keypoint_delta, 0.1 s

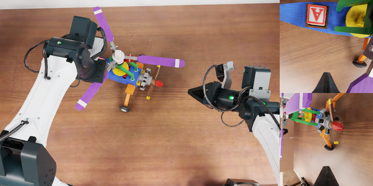R 153 731 282, -77 49 40, 54 84 1, 0. L -146 727 339, 5 97 24, 98 0 -21, 0. Camera 904, -1 93 36, 100 1 0

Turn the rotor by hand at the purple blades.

R500500500500500500500500500 L512494482503499502503499504
